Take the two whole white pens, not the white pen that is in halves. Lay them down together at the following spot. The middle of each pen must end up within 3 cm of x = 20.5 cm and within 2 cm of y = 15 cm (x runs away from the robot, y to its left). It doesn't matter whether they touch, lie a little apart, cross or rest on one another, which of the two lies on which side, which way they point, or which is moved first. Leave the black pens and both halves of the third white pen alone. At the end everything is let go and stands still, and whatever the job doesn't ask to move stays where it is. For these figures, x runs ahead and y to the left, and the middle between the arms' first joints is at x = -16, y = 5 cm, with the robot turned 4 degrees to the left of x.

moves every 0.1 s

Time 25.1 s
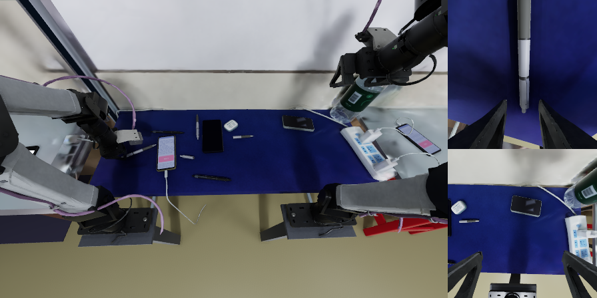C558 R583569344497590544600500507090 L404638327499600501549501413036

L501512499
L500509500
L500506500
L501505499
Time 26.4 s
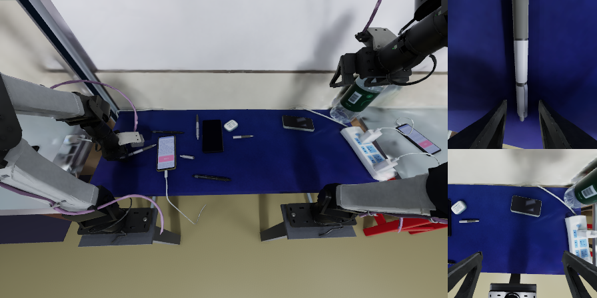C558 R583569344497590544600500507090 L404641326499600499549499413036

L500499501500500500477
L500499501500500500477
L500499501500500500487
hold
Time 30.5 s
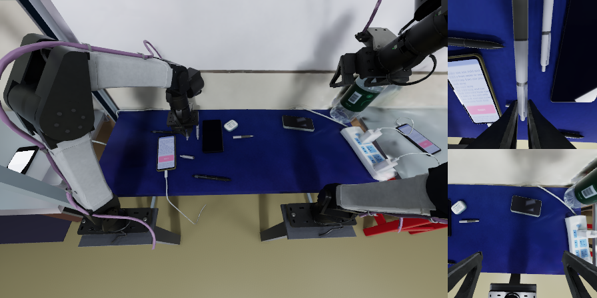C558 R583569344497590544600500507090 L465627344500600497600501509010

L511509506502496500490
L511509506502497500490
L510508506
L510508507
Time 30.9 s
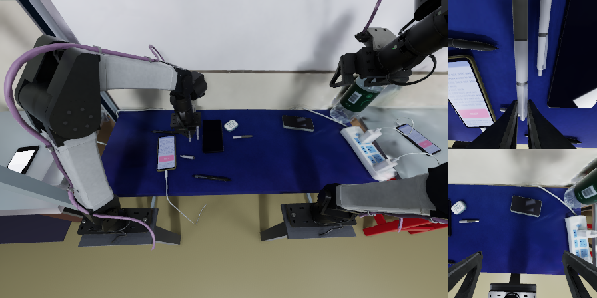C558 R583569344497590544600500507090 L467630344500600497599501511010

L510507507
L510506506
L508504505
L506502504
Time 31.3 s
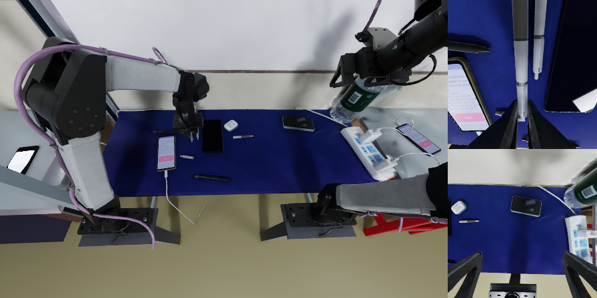C558 R583569344497590544600500507090 L469631345500600497599501511010

L505501504
L505501504
L504501504
L502501503
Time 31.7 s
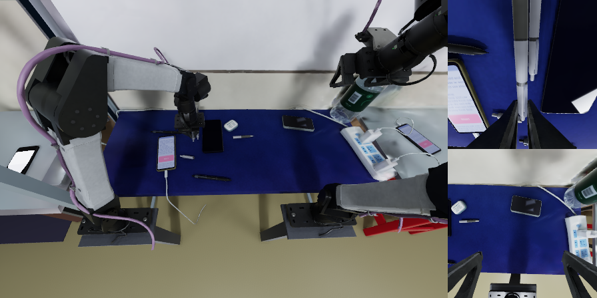C558 R583569344497590544600500507090 L470632345500600498599500512010

hold
hold
hold
hold
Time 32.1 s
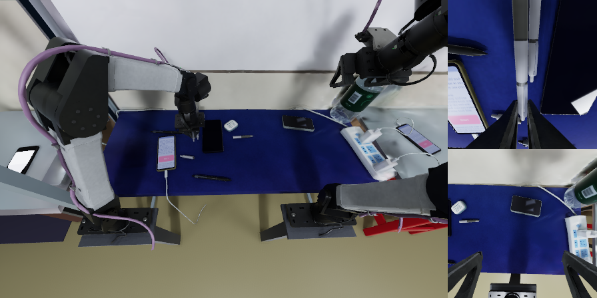C558 R583569344497590544600500507090 L470632346500600499599500513010

hold
hold
hold
L500506500
L500512499
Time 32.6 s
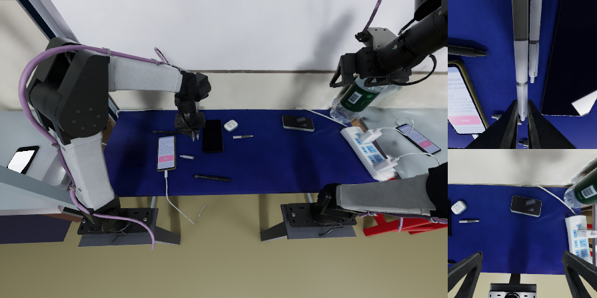C558 R583569344497590544600500507090 L470632346500600499599500513010

L500517499
L499520498
L498520496
L497518495
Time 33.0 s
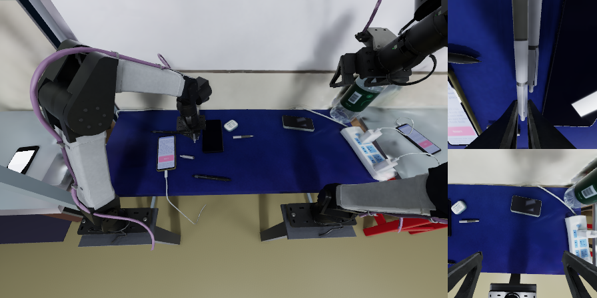C558 R583569344497590544600500507090 L470637347500600500599500513010

L499514495
L500512495499501501491
L502509495499502501490
L502508494
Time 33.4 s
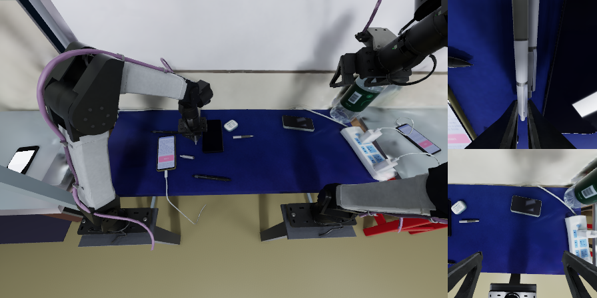C558 R583569344497590544600500507090 L471639347500600500599500512010

L503506494499503501490
L503505495499503500491
L504504495498503500490
L504503496498503500491
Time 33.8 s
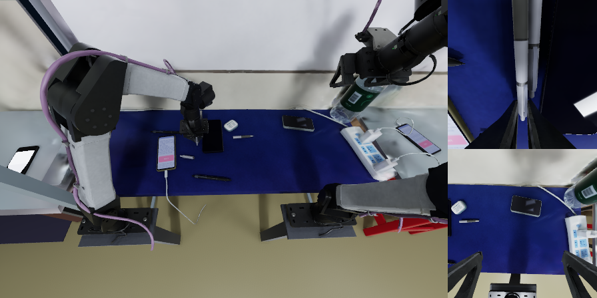C558 R583569344497590544600500507090 L473640346499600500599501510010

L505503496499503500490
L506501497499503500491
L504500497
L502500498
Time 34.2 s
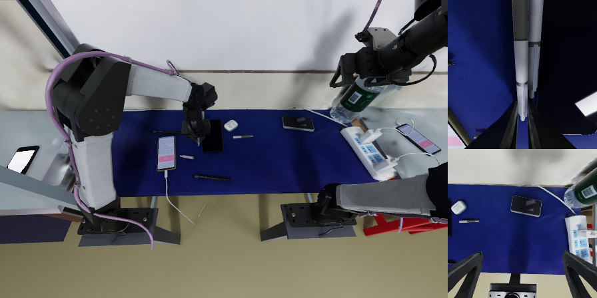C558 R583569344497590544600500507090 L474640346499600500600501508010

L500500498
L499500497
L499500497
L499501497
L499500498
L499501498
L500500498
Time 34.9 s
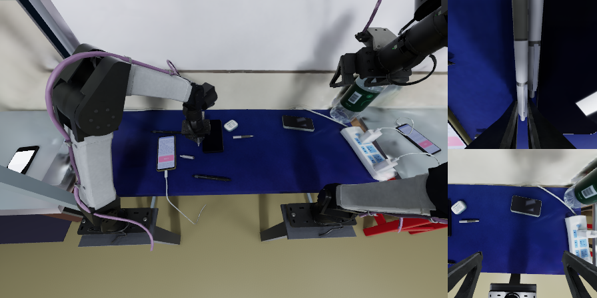C558 R583569344497590544600500507090 L474640346499600500600501508010

hold
hold
hold
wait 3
L500501500500500500514
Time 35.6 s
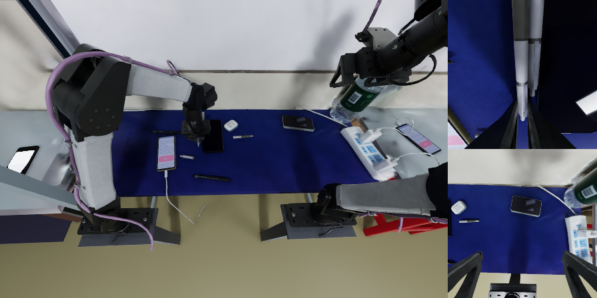C558 R583569344497590544600500507090 L474640345499600499600501507010

hold
L500501500500500500506
L500501500500500500495
hold
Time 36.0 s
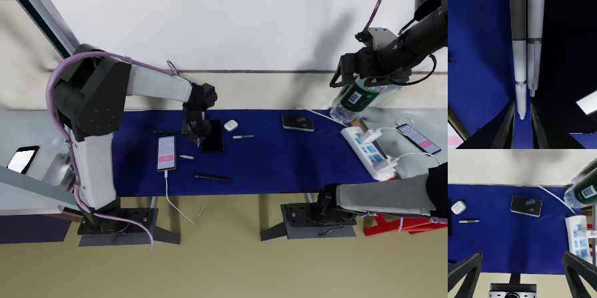C558 R583569344497590544600500507090 L474640345499600499600501507017

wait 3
L500497500
L500494500
L500488500
L500481500
L500470501
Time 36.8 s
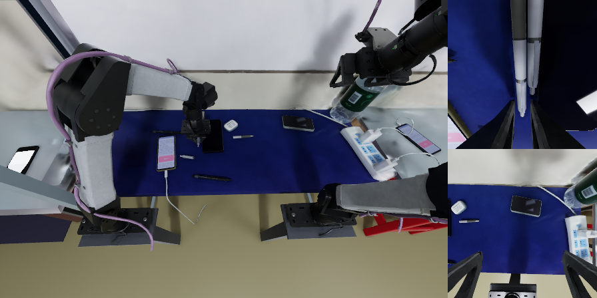C558 R583569344497590544600500507090 L474639345499600498600502507017

L500462500
L500455500507500499512
L499451499514500499512
L498449497519500500520
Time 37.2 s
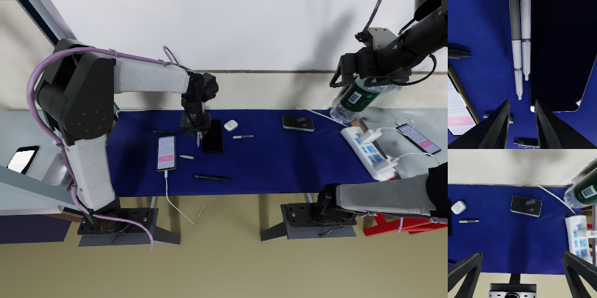C558 R583569344497590544600500507090 L475629345500600504600500505032

L495452497522499501513
L494459498522497502518
L494462500523496502512
L494472503517496501507
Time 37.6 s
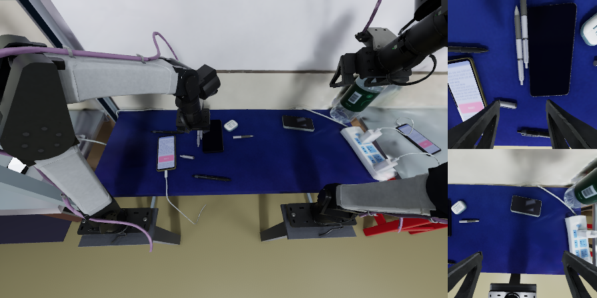C558 R583569344497590544600500507090 L475618342498598520600502503053

L494481505512496500500
L494489508508495500500
L494493506506496500500
L495492505506496499500
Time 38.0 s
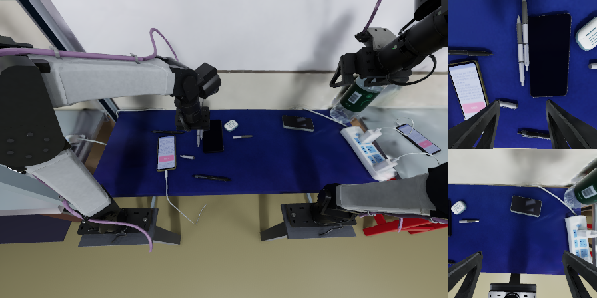C558 R583569344497590544600500507090 L475616342497597525600502504053

L495493505505496499500
L496492504504497499500
L498492504504498499500
L499495502
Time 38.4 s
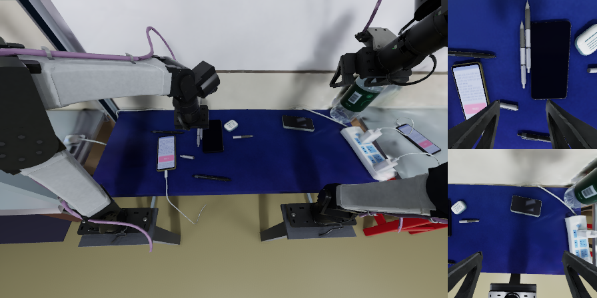C558 R583569344497590544600500507090 L474614343497596529600501506053

hold
hold
hold
hold
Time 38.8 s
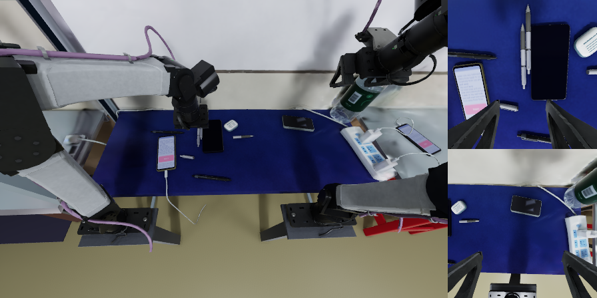C558 R583569344497590544600500507090 L474614343497595530600501507053

hold
hold
hold
hold
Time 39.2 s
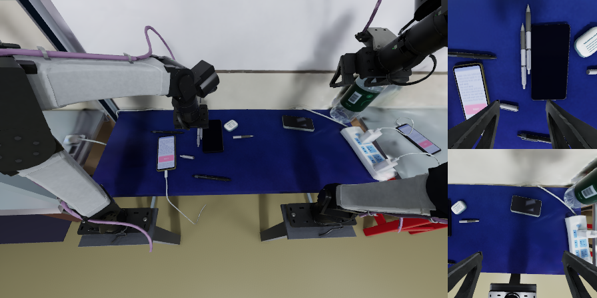C558 R583569344497590544600500507090 L474614343497595530600501507053

hold
hold
hold
hold
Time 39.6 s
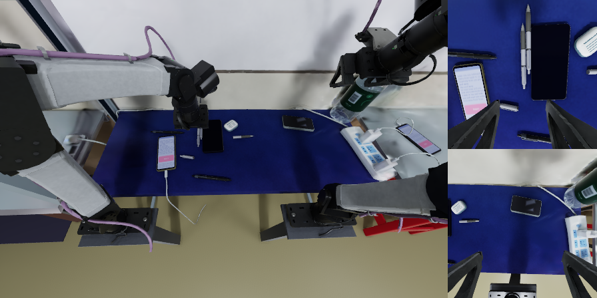C558 R583569344497590544600500507090 L474614343497595530600501507053

hold
hold
hold
hold
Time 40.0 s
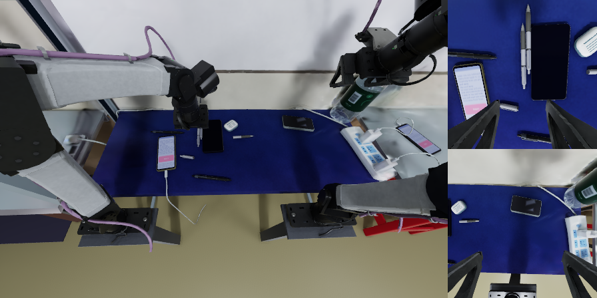C558 R583569344497590544600500507090 L474614343497595530600501507053

done
